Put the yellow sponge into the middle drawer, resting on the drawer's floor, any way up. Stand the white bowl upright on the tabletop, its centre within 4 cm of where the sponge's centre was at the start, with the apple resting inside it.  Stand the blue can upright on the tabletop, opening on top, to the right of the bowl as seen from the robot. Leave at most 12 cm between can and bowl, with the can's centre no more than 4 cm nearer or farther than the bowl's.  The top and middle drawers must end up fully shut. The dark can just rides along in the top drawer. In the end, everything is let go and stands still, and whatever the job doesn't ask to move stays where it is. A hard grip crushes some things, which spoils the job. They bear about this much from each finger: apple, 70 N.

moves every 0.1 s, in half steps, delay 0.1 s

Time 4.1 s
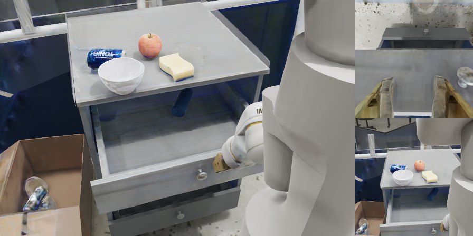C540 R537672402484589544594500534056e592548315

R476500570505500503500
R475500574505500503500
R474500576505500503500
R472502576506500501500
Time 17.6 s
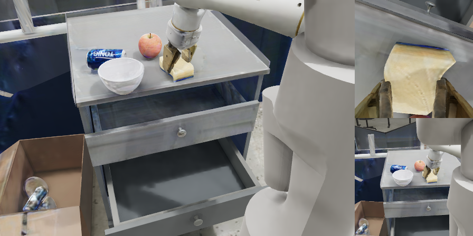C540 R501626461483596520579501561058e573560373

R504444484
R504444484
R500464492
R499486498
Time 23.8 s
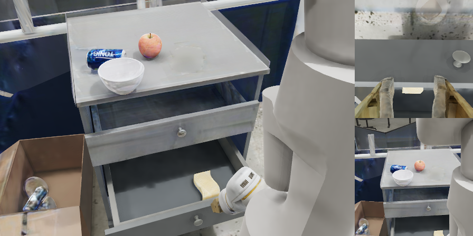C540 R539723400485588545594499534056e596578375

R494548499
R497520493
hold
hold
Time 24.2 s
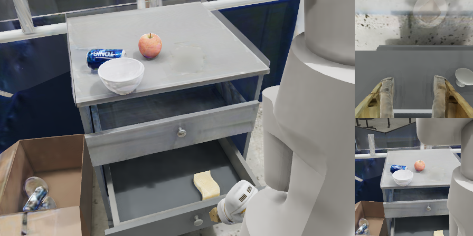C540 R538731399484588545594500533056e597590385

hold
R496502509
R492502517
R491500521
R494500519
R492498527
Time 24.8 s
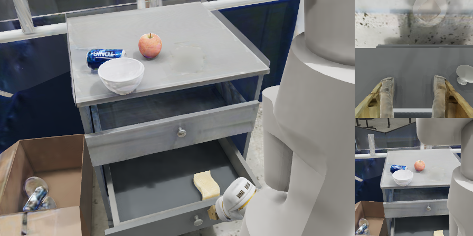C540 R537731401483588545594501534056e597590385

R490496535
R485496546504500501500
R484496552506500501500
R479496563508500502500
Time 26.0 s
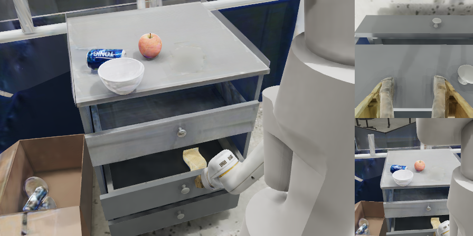C540 R527731435481583552594500534056e590593393

R483498545
R488500534
R489500528
R491498522
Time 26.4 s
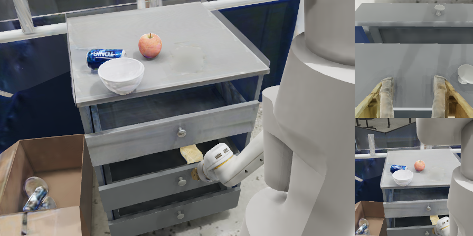C540 R524731443481582554594500534056e588594395

R494498519
R495498513
R496498507
R497498505
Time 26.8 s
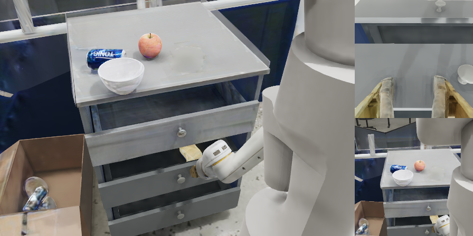C540 R524731446481582554594500534056e587594396

R497498505
R497498505
R497498505
R497498505
R497498505
R497496505
R497496505
R497496505
R497496505
R497496505
R504478484
R510462465
R517432444
R517408434500500502500
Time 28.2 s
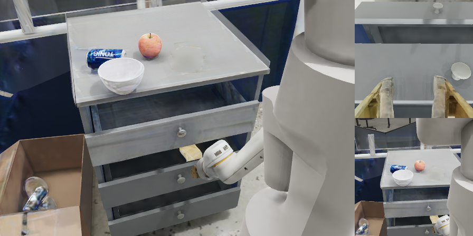C540 R525725439481582553594500534056e589587389

R498382456499500504500
R483372478497500505500
R469366491497498505500
R468366495497498505500
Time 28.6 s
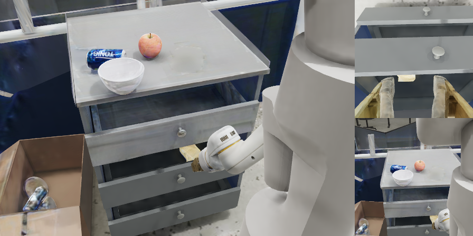C540 R522702431478584549594505534056e590569371

R467364499497498505500
R469364499497498505500
R467366499499500506495
R467366499497500505495
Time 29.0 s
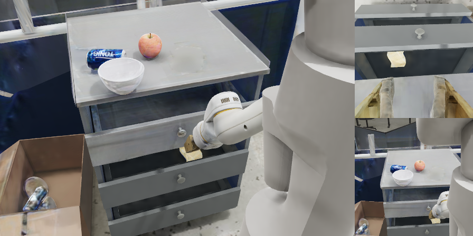C540 R516680430475585545593509535055e588557354

R468370497496500507495
R468370497496502507500
R471372493495500505500
R470372495494500507500
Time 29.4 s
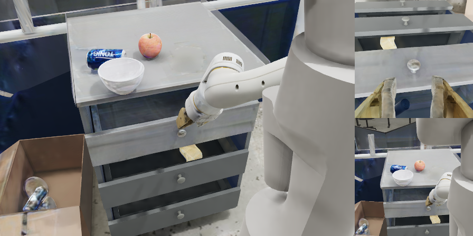C540 R508651428471587540592515535050e590551340

R470372495494500507500
R468374495494500507500
R467376492494500507500
R467376492494500507500
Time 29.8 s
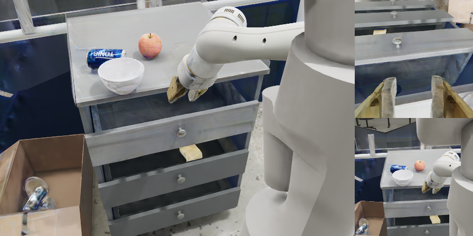C540 R502625427467587536592521534050e590550336

R456382502492500506495
R444388512492498506495
R423440540495498505500
R411486564
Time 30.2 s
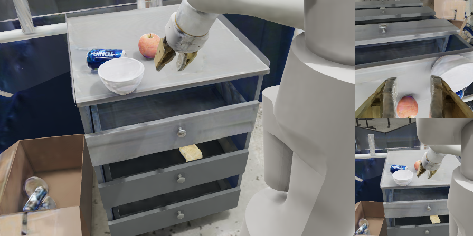C540 R491603431463587533591526534046e586551344

R423522558
R442528546
R474518525
R492510508
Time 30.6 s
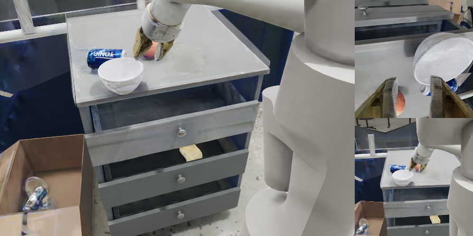C540 R479606440463587532590526534046e579554358

hold
R502504500
R502504499
R502504499
R500504498
R500504498
R502504500
R502504500
R502504499
R500504498
hold
R494524501
R487546503
R483558502
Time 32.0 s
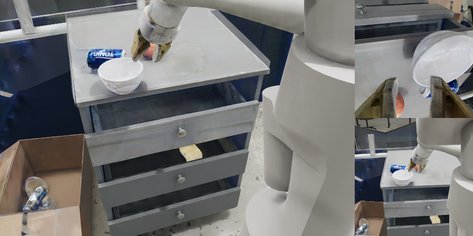C540 R478610441463587532590526534046e578554360

R485558503
R491536502498500500460
R496516499498500500460
R499504498500500500468
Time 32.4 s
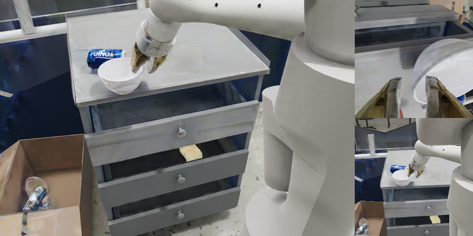C540 R476617442463587532590526534022e577555362

R499502498500500500488
R499502498500500500495
R499502498500500500495
R499502498500498500495
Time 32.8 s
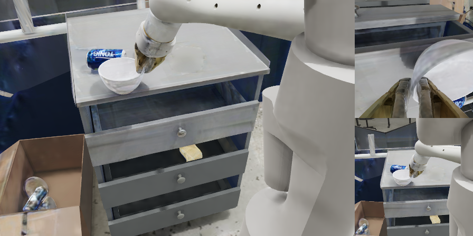C540 R476617442463587532591526533006e577555362

hold
hold
hold
hold
hold
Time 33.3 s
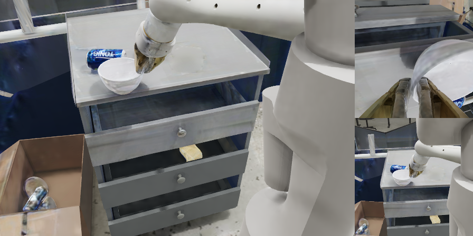C540 R476617442463587532590526534006e577555362

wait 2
R511478505
R520456511
R555456539
R583470558
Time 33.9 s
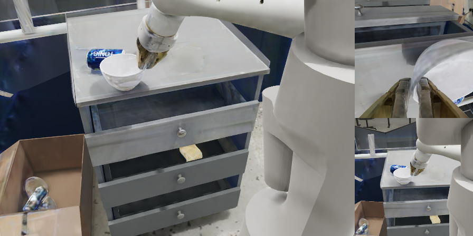C540 R480612444462587531590526536006e579555362

R607488572
R605498571
R605502571
R603504569
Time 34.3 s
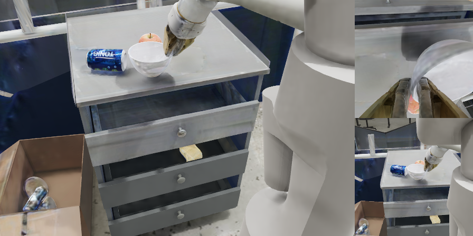C540 R498611456463587531590526535006e583556360

R584502556
R564502543
R532500522
R512500509
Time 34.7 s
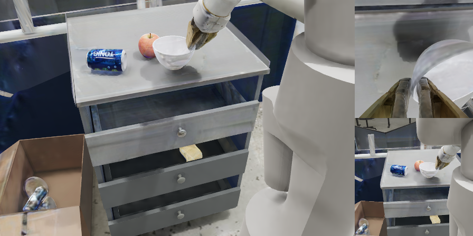C540 R513611465463587531590526535006e587558362

hold
hold
R501496502
R501496502
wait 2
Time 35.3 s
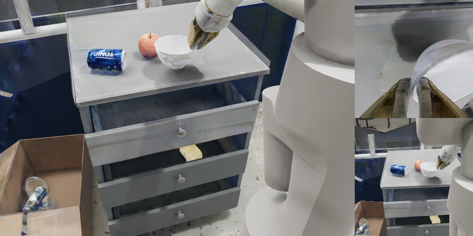C540 R513611466463587532590526534006e587559362

R501510502
R501522502
R501532502
R501532502
R501520502500500500527
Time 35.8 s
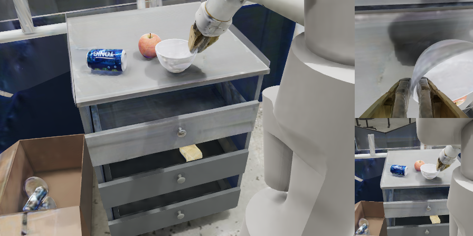C540 R513616467463587532590526534006e587559362

R502506500500502500527
R500500500500500500520
hold
hold
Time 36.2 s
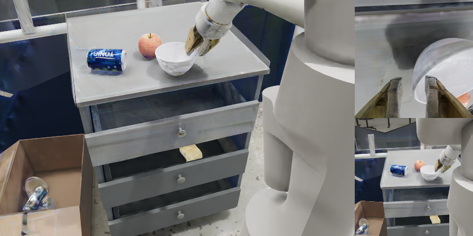C540 R514617467463587532590526534031e587559363

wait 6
R500474500
R500448500
R475424513505502495519
R452416522511502488519
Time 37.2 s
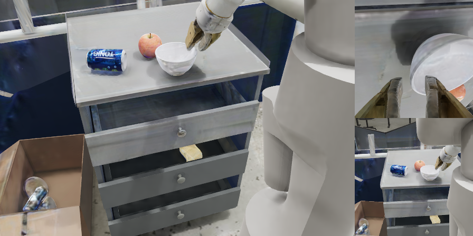C540 R514611467464588532591525533035e585559364

R412446535519500482540
R391480547522500476538
R377506545517498479540
R379516546514498485524
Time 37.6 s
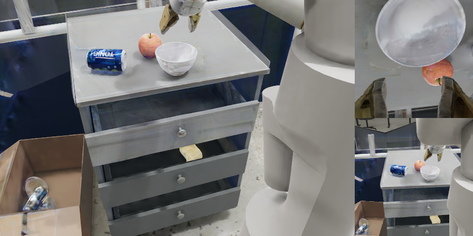C540 R497602475477587543594508534084e572559372

R405520538509498490511
R426522528503498495500
R465512517
R488506506
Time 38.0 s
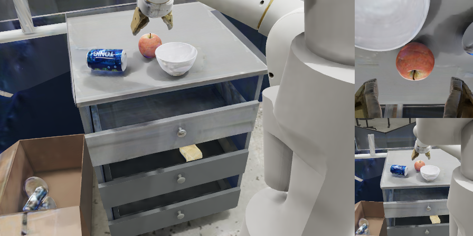C540 R479606482482586547593500536101e558563382

hold
hold
hold
hold
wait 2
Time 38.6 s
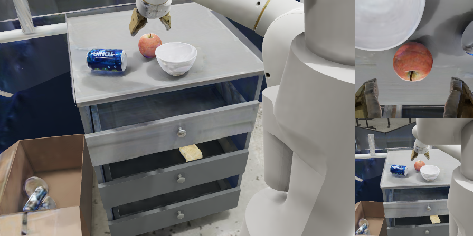C540 R480606482482586547594500535101e557563383

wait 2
R497516505
R496536509
R497554512
R499558512
R499556512
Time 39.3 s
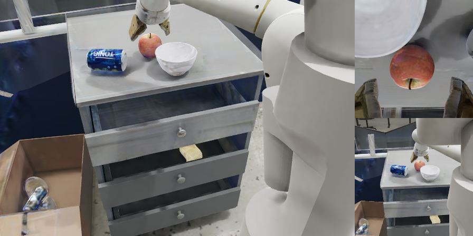C540 R479612484482586548594500535101e557564384

R499552512
R499534506498500500460
R500516500498500500460
R500504500500500500473
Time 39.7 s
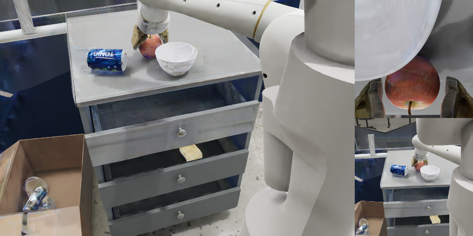C540 R478620486482586548594500535081e557566385

R500504500500500500488
R500504500500500500490
R500504498500500500491
R500504498500500500491
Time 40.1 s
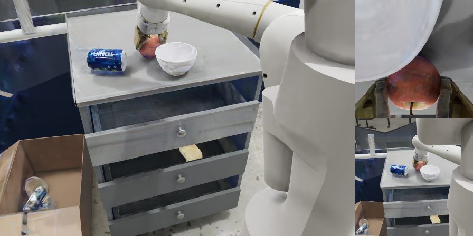C540 R478620486482586548594500535071e557566385

hold
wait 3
R500474500
R500444500
R501398496
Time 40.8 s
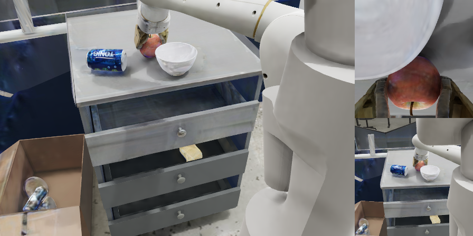C540 R479616486483587547594500535071e557565384

R506372491
R539398458
R567442423
R591468406
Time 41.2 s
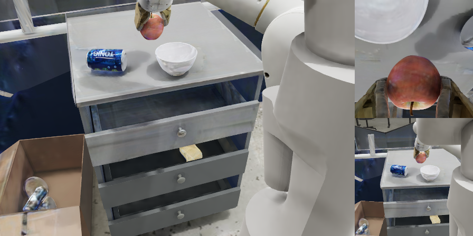C540 R486600477483587547594500535071e561561378

R592478402
R570500428
R548512454
R519512478
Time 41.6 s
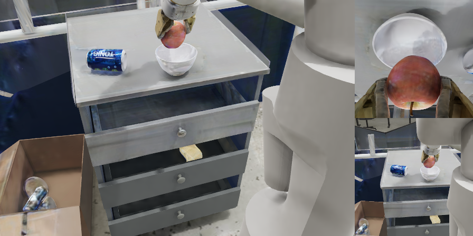C540 R499601462482586547594500535071e576555363

R508498494
R500492500
R500492500
R500492502
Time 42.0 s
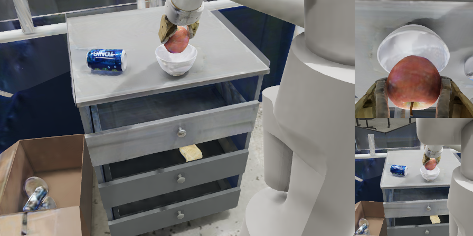C540 R501602461482586547594500535071e578554361

R500494502
hold
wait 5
R500518500
R500536500
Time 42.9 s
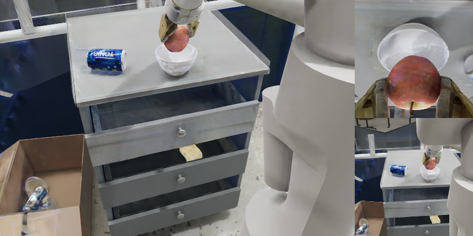C540 R500601462482586548594500535071e578554361

R502550499
R502554500
R502556500
R502552500
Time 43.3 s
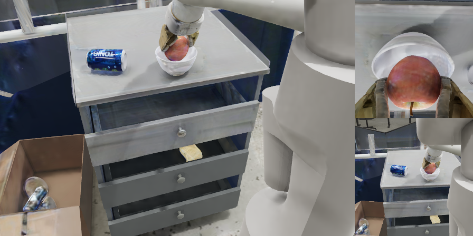C540 R500610462481586548594501535071e579554360

R502532499499500498514
R500514498499500498511
R500506500500500500507
R498506500
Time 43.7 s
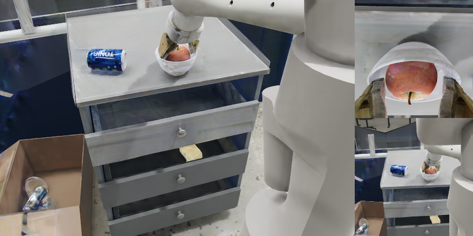C540 R501615462482586548594500535081e579554360

R500506498
R500506498
R500506498
R500506498
R500504498
R499504498
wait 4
R500474500
R500444500
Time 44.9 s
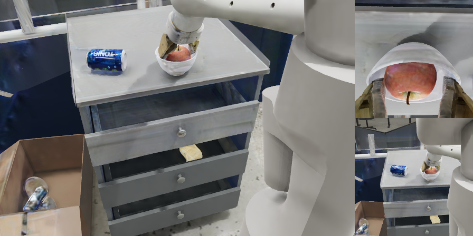C540 R501615462482586548594500535081e579554361

R470428503499484494500
R444434503501466486500
R419468504500456482507
R415494503499454479507
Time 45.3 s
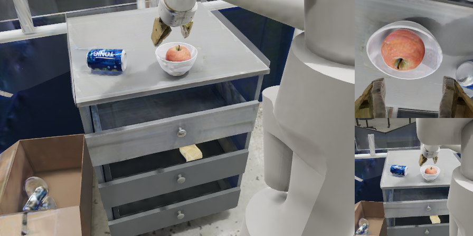C540 R494602462481587545586493550082e574555365

R411506504499452479508
R414504507499452479505
R414504507499452477507
R413504505499452477505
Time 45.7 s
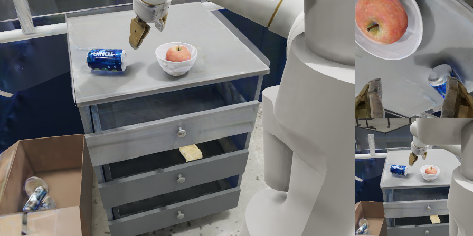C540 R475602462482591537557479580092e559559377

R411506504499452479507
R410506506501452480505
R398516505501452480506e386522531
R386524505499454479500e369526525
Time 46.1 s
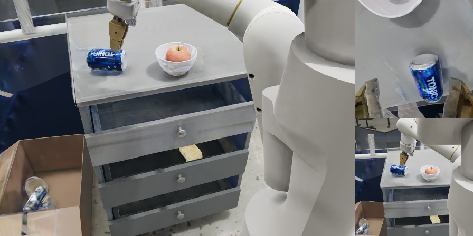C540 R459602462484594531526473593099e544564384

R398526505500468484500
R415530503500482490500
R458520503501492496500
R485508503
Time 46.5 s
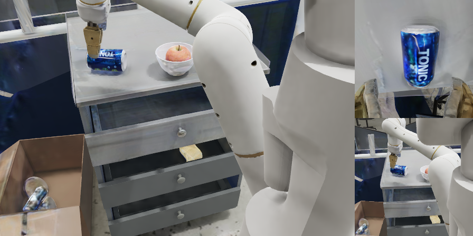C540 R441607463487595528503472596101e525568388

R501498504
R501498504
R501498504
R501498504
R501500502
R501500502
R501500502
R501498504
